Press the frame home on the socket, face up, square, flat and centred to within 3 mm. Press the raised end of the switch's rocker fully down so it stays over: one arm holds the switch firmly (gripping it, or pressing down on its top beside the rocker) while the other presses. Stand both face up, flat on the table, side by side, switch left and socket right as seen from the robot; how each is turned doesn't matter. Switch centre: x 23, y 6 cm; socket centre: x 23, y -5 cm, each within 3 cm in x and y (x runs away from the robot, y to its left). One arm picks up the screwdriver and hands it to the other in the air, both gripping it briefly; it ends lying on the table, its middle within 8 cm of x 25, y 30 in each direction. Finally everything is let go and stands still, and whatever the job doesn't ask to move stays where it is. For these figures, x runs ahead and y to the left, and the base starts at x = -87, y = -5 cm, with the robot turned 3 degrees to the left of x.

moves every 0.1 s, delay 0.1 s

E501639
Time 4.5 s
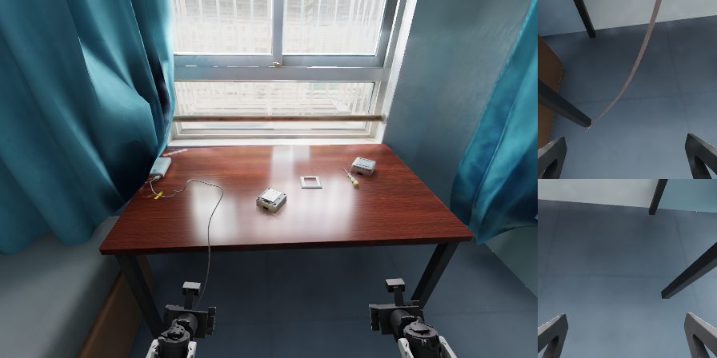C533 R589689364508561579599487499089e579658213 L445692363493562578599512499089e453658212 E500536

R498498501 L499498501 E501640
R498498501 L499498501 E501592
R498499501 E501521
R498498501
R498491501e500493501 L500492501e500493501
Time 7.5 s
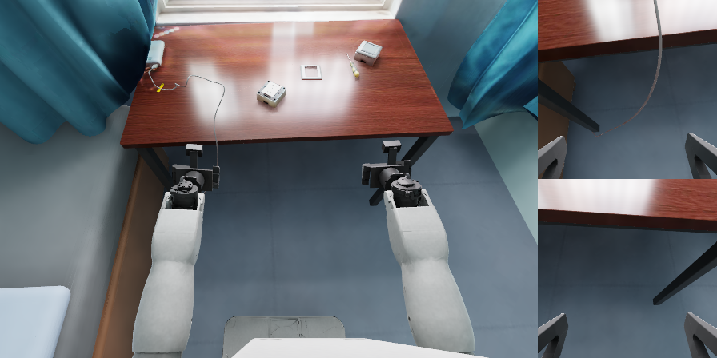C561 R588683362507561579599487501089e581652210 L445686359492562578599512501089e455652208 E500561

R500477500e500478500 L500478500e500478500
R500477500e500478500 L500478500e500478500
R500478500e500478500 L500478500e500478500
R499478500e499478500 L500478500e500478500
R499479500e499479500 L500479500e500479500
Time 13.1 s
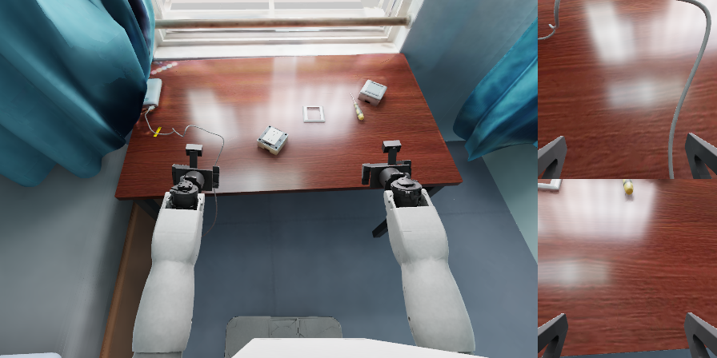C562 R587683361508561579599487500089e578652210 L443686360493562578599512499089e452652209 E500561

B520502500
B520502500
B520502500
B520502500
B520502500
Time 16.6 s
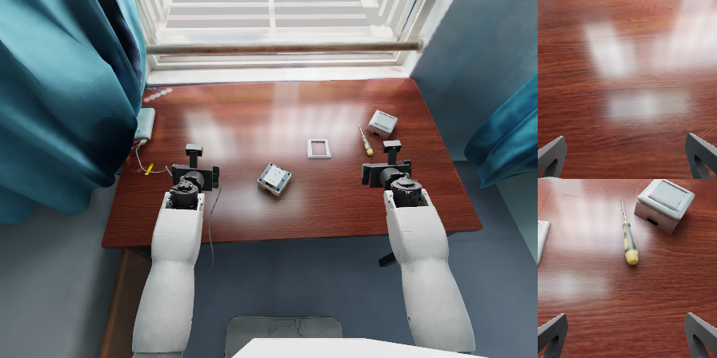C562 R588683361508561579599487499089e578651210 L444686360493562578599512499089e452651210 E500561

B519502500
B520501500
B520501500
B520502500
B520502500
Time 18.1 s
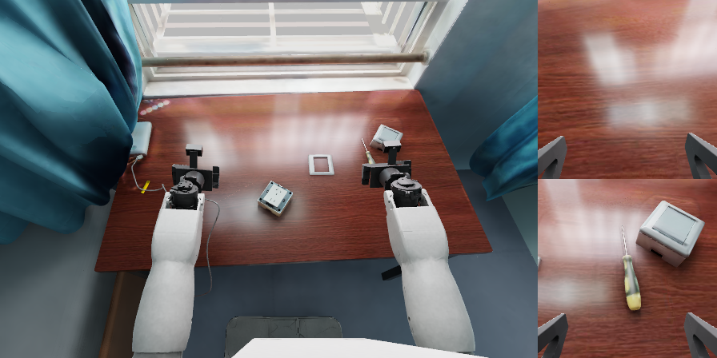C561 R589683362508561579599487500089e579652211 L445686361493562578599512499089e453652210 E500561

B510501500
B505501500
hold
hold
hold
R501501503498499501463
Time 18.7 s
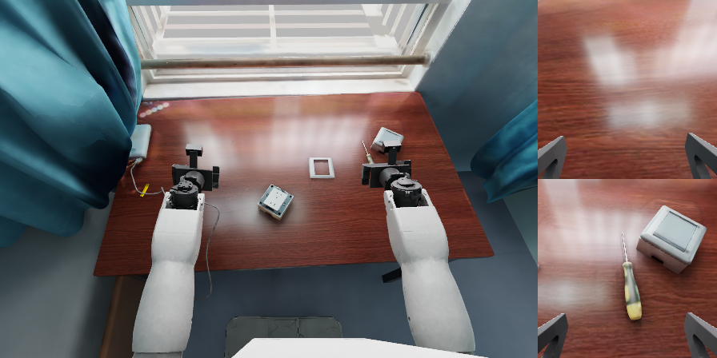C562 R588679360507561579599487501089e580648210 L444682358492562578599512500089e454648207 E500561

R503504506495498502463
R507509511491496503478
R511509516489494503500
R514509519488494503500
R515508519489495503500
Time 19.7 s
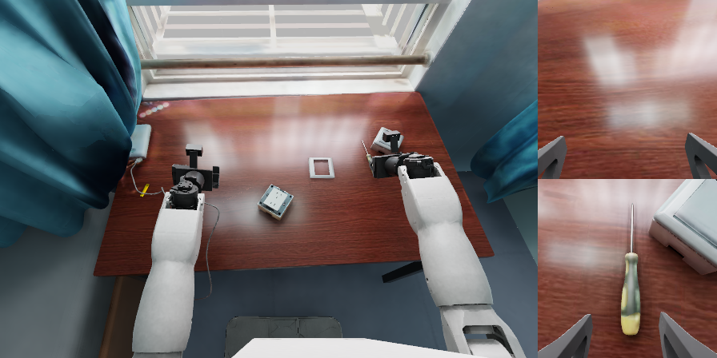C562 R592690368491580559599499516051e593644228 L444682358492562578599512500089e454648207 E500561

R503503504
R500506502
R500506500e506497501
R500505501e506497501
R501505501
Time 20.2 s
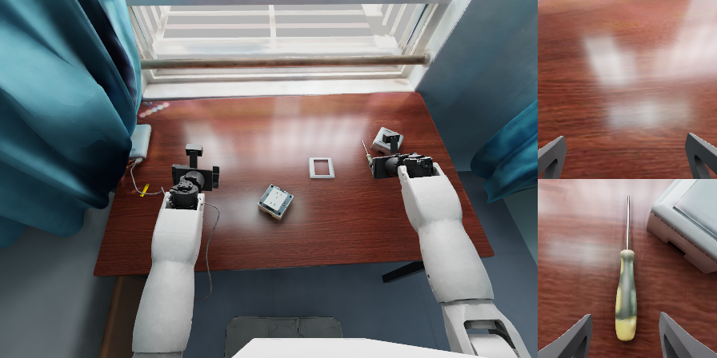C562 R592694369490581558599501516051e594643229 L444682358492562578599512500089e454648207 E500561

R503505501
R502502502
R501499502
R500497502
R501497502
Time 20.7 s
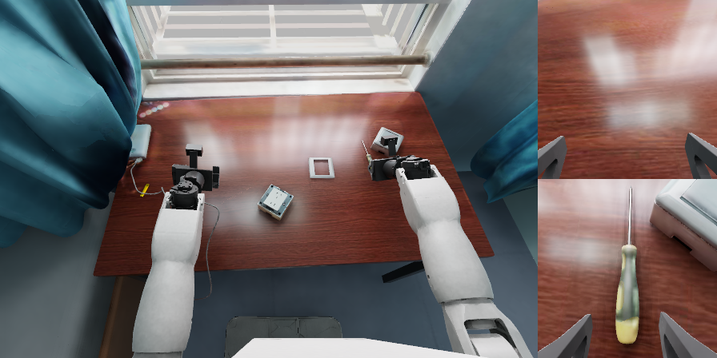C562 R593696368490581558599500516051e595643229 L444682358492562578599512500089e454648207 E500561

R501497502
R500497502
R500498501
R501498501
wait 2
R500504499
R501509499500502500500
R501513498
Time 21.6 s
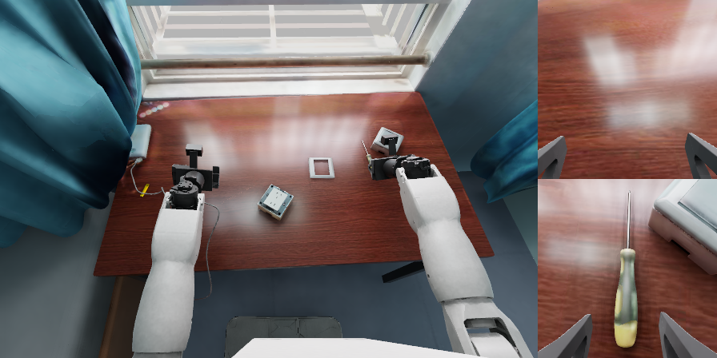C562 R593696369491581558599500516051e595643230 L444682358492562578599512500089e454648207 E500561

R498515498
R498512498
R499510498
R499504500
R498501500
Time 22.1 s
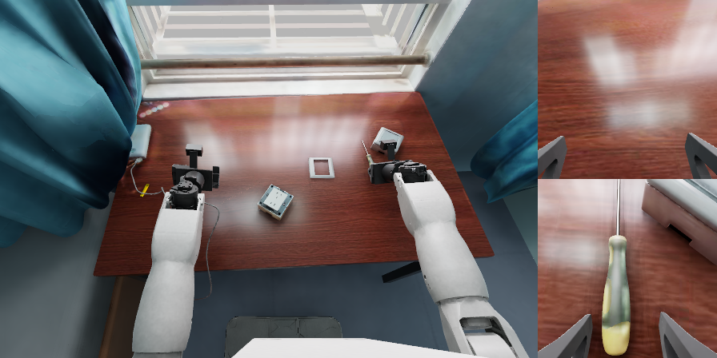C562 R595702369492581558599499514051e593644230 L444682358492562578599512500089e454648207 E500561

R498498500500500500460
R498498500500500500460
R497499500500500501472
R498499500500500501490
R499499500500500500490
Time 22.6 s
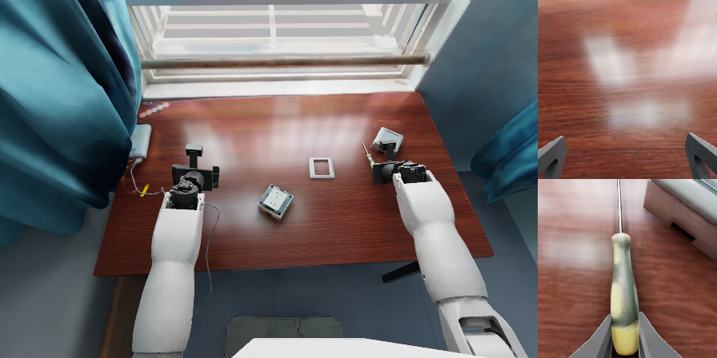C562 R594702369492581558599500514019e593644230 L444682358492562578599512500089e454648207 E500561

R500498500500500500490
R499490500 L505498501500501497460
R498481500 L510496502500501494460
R486474500501498505490 L515494503499502491470
R476473499502496509490 L518493505499502489491
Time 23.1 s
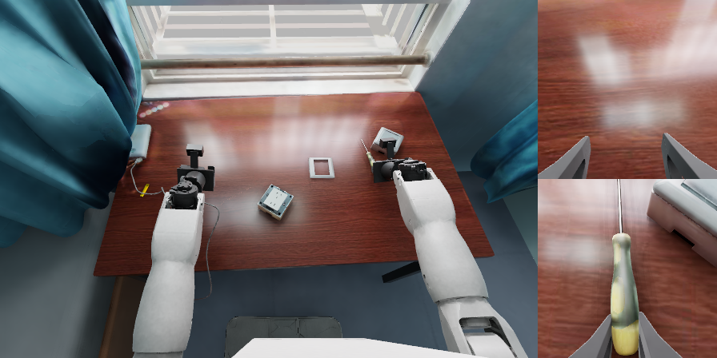C562 R592698369491581558599501515019e593644230 L446682358496563577600507499049e454648207 E500561

R475476498502496509490e505499494 L517490506500502489500
R474481496502496509490e504499494 L517490506500502489500
R471485495502495510490 L519491506500503489500
R468485495502495511490 L520491506500503488500
R478491496501497507490 L512493505500501492500
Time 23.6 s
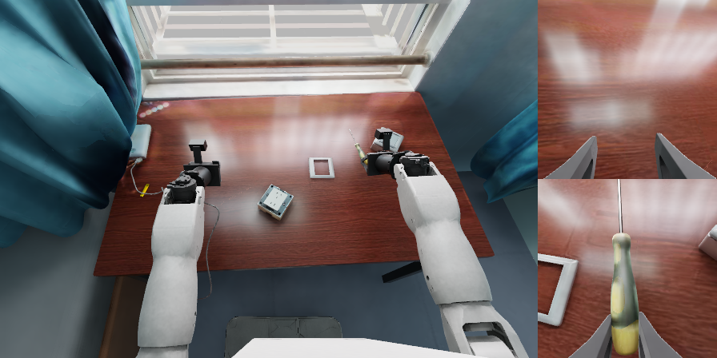C562 R578687369472575560596518522019e593644228 L455679360513563577599488494043e457648210 E500561

R475490497501497508490 L512494505500501492500
R470488497502495510490e501499498 L517494504499502489500
R464485497503494512490e502499498 L520492505499503487500
R478491497502496507490 L514493505500502492500e497498505
R482491498501497507490 L513493505500501492500e495498505
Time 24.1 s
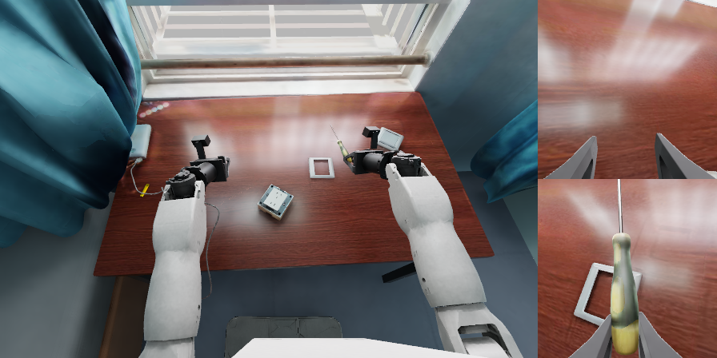C562 R562682368455567559589533531019e592644228 L463676362527560576595470490043e460648213 E500561

R475487499502497510490 L515494504499502491500
R467484498503495512490 L517493505499503489500
R476489499502497508490e502498500 L512493505500502492500
R477490499502497507490e504498502 L512493505500501492500
R475488499502496508490 L517493504499502490500e497498506
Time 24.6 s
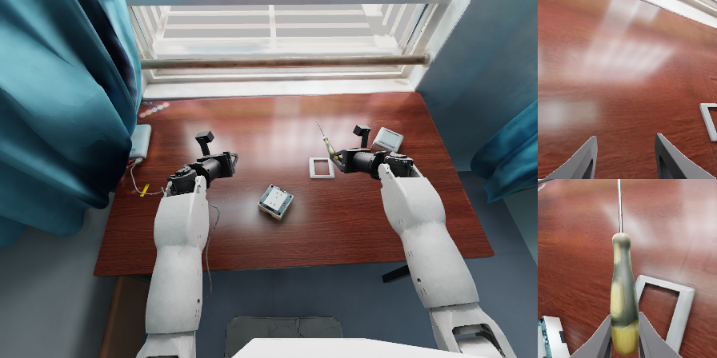C562 R549677366442557557581546537019e589645228 L470674363538555574589456487043e460648216 E500561

R471484501503495511490 L520493505499503488500e495498508
R478488502502497508490 L512494504500503493500
R474491503502497507490 L509494505500502493500
R468491503502496509490e496498508 L514492505499502489500
R463490503502495510490e495497511 L519492506499502487500e497498509
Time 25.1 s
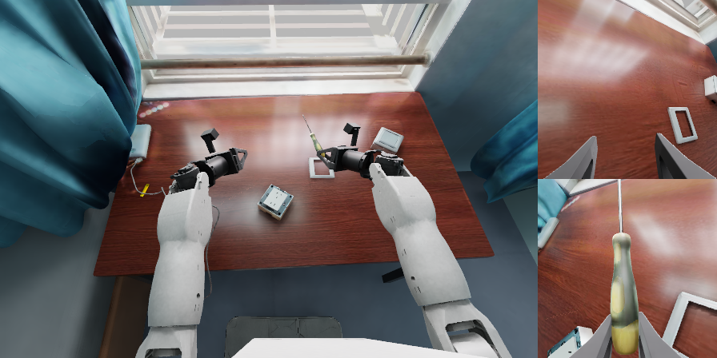C562 R537672367431546555571555543019e587645229 L478672365550549572580442484044e460648218 E500561

R468495510502497506490 L527489508499503485500e497497511
R473501517501499504490 L530489508499505484500
R478503516 L527489510499504482500
R483502511 L530488512499504481500
R493500506 L536489511499504482500e501496517
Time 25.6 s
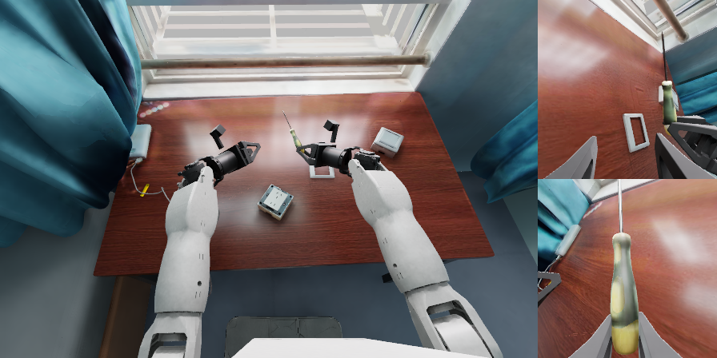C562 R522673371424539553564561547019e582644236 L490668369566532567558421481044e462647224 E500561

R499498503 L533490511499504485500e495496516
R501498501e508498501 L520494508500503491500
Re510497501 L506497511500500495500
R503499501 L509497510500500496500e493496511
R503498502 L513497509500501497500e490496511
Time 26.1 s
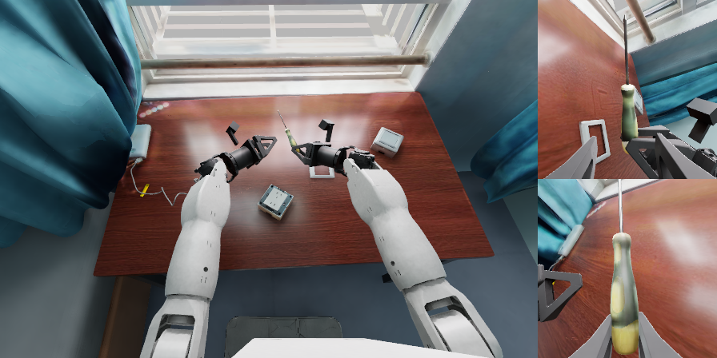C562 R520673372424538552563561548019e582644237 L503665373575518564539410479044e463646230 E500561

R501498501 L511498507500502499500
L502497508500500499500
L500497506
L503497505e489497505
L505498505e487497506
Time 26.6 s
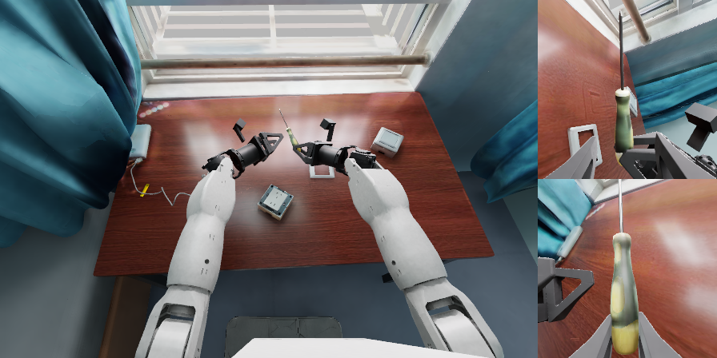C562 R521673372424538553563561548019e583643237 L508665375577516562536409479044e461645234 E500561

Re508497501 L503500505
Re509497501 L499500507
R502499500 L500499505
R502498501 L500498502
L499498501e495498501
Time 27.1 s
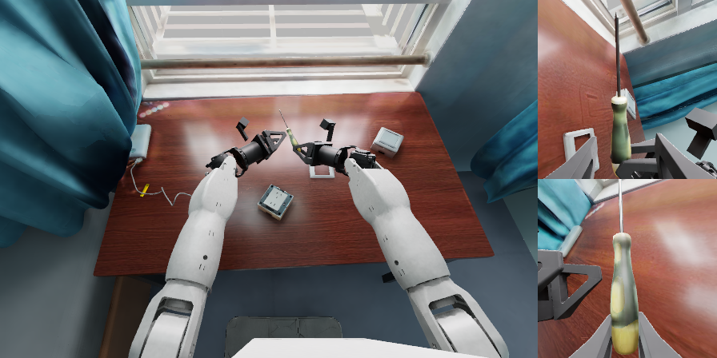C562 R520673372424538553564561548019e585643238 L510665377577516562536409479044e459644236 E500561

L499498501e495498501
L498498501
L498498502
L499498501
L499498501
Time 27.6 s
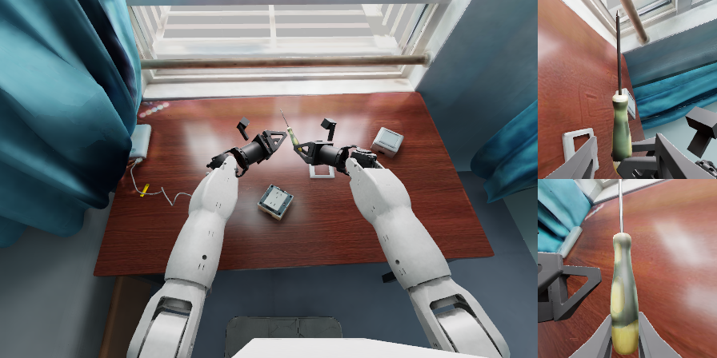C562 R521673372424538553564561547019e585643238 L511665377577516562536409479044e458644236 E500561

hold
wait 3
L506501507
L510503513
L510501511
L513498508
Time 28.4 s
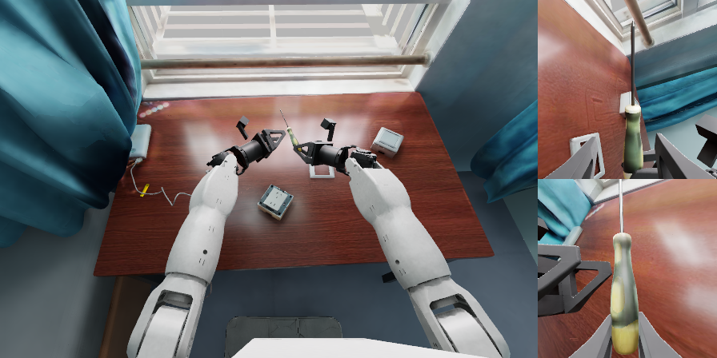C562 R521673372424538553563561548019e585643238 L510668380576517563537409480044e458643239 E500561

L514499507
L514501507e500495510
L512499506e498496509
L507498504
L501500505
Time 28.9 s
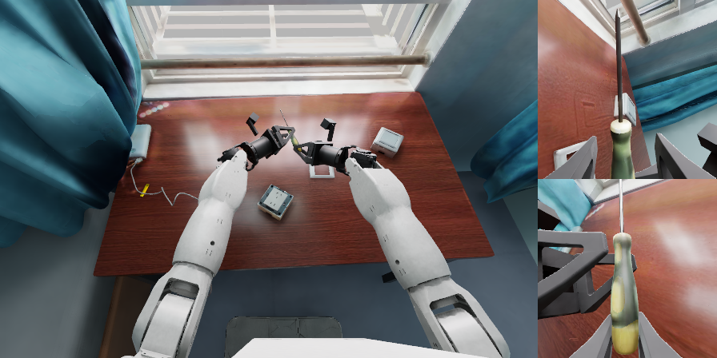C562 R521673372424538553563561548019e585643238 L517667383577516562536409479044e460642244 E500561

L503501505
L506501504
L507499504
L507498502500500499464
L507498500500500499464
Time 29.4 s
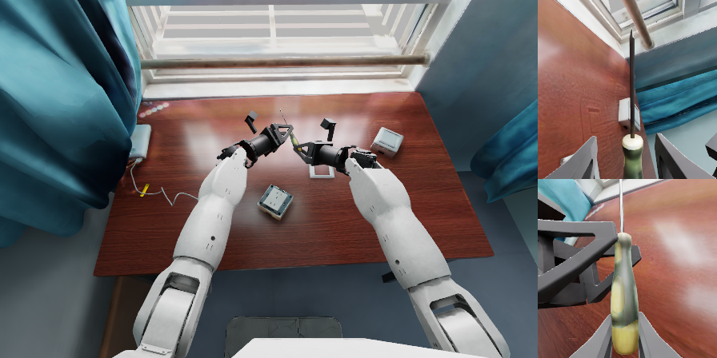C562 R521673372424538553563561548019e585643238 L516668386576517563537409480036e460641246 E500561

L505499499500501499479e498498501
L503500499500501500493e497498501
L504499498500501500493
L502499498500500500493
L502500498
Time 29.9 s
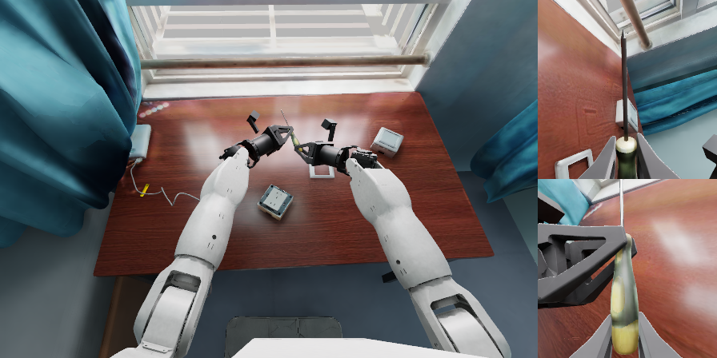C562 R522673372425539553564561547019e585643238 L518668386576515563536409479015e460641247 E500561

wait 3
R500499500500500500528
R499499500500500500528
R500499500500500500520
hold
hold
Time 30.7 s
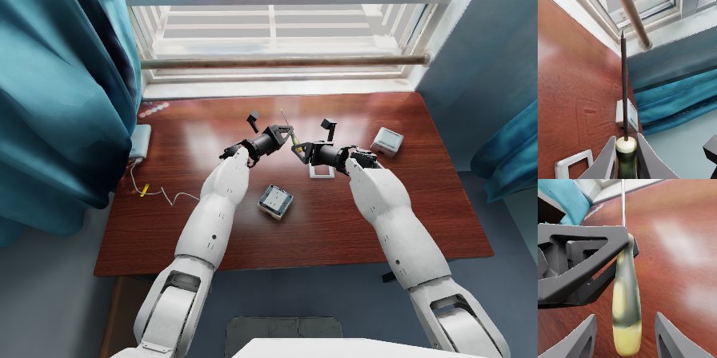C562 R521673372424538553564561547045e585643238 L518668386576516563536409479015e460641247 E500561

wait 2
R507495495
R514492490
R524489484500501499500 L494498495
R533493480499502498500 L487496490
R525499484 L489498490
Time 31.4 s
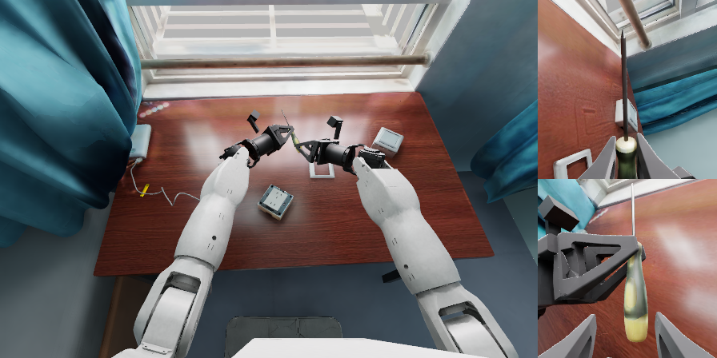C562 R526667370424537554564560548045e589643235 L518667385577515563536409478015e459641246 E500561

R526503492497505497540 L480503491500501502490
R532503499497509495540e513498488 L477502491500503505490
R533498500498510496530e514498488 L475502490500504506490
R539501502497511494511 L474504494501505509490e464494502
R541507504496512493500 L474506496502507511490e460490508
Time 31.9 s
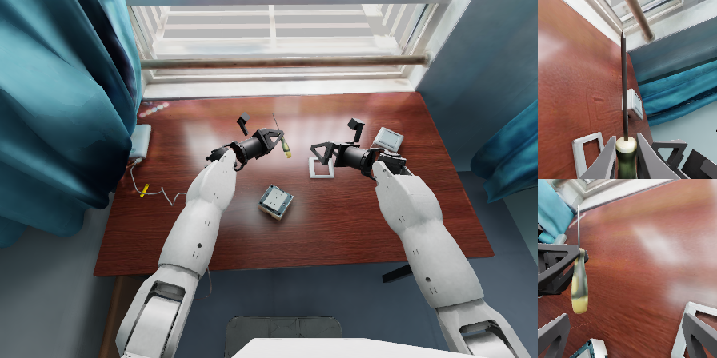C562 R542667368435544562573557537088e595643228 L509668380578520559540411477015e451642243 E500561

R532507503496511494500 L474506498502508512490
R529506504497511495500 L470500506502507512490
R529505505497511495500e503498497 L474500506502507512490
R527506505496510495500e507497499 L479502504502507511490
R533505507497511494500 L480504503502507511490e469482517
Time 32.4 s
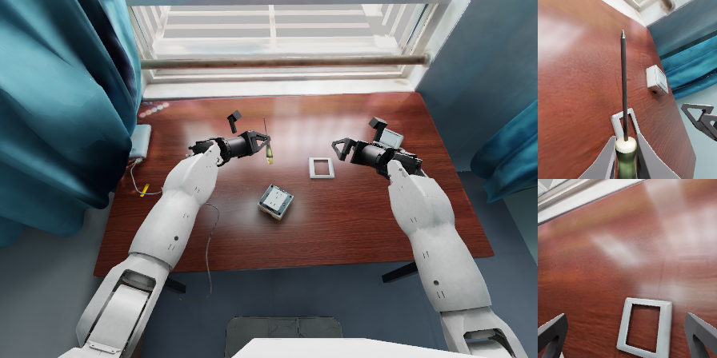C562 R559670372454554570585550517089e594644226 L498671379580535549553422468015e435637247 E500561

R537504509497512493500 L477507503502508512490e467479518
R532504507497511495500 L473503506502507512490
R528504507497511495500e502498504 L470499511502506512490
R530505508497512494500e503497507 L476500508502507512490
R530503509498510494500 L481502505502507511490
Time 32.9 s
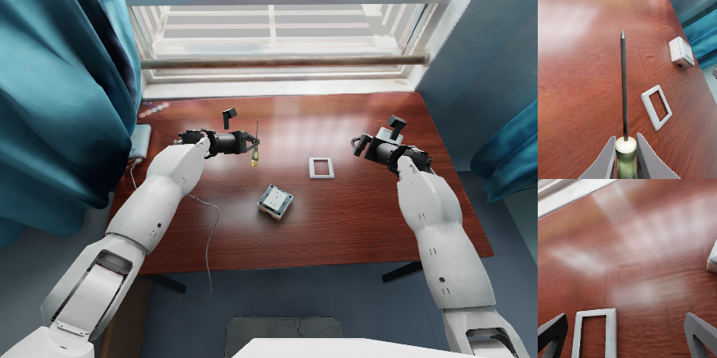C562 R576673376476562575591540496089e594644227 L489676379578550539563434459015e424629254 E500561

R534502510497511494500 L480503505502507510490e480479517
R536503510497513494500 L479505504502508512490e479477518
R529503509498511495500 L474501508502506512490
R527504509498511495500e502496512 L472496512503506511490
R532506510497512494500e503494515 L476499509503507511490
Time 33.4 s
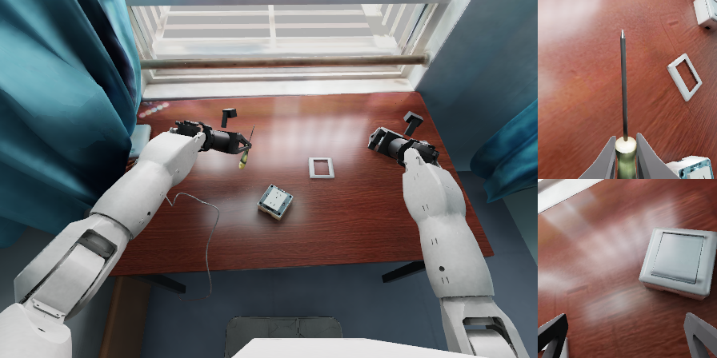C562 R594675380499567574592529475089e593643232 L481680379571564529568448448015e416621261 E500561

R531504510497511494500 L480503506502507511490
R533504511497512494500 L479503505502508512490
R533507512497513494500 L474505506502509514490
R519506510498508496500 L479498508502506510490
R510509509499506498500 L477498510503506511490
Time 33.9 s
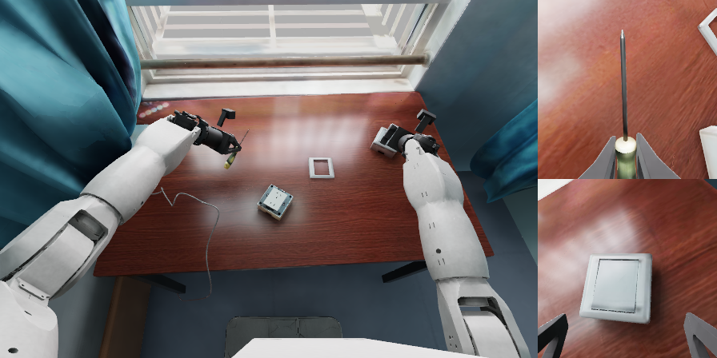C562 R610679385522570568588517455089e591641240 L472685379560578520568464436015e412614268 E500561

R509514510499506497500 L474503507503509514490e491477516
R502518508498504498500e496495513 L471507507503511517490e493476518
R494515507 L468503510503511516490
R492512505 L468502513504510516490
R494510504 L470505511503510516490
